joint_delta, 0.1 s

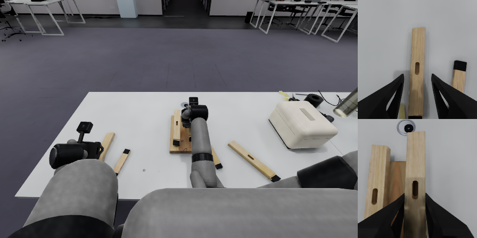R joints 18 -33 -18 -104 -34 69 4, 566 -10 60, 57 -1 -82, -1 -100 0, 34. L joints 30 22 38 -138 -15 69 -56, 400 418 68, 58 -1 -82, -3 -100 -1, 50. Torso joints 640. Base. Camera 63 61 613, 69 0 -72, 0 -100 0

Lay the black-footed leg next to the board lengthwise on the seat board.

R500499500500498500499486 L508500511497503493494502
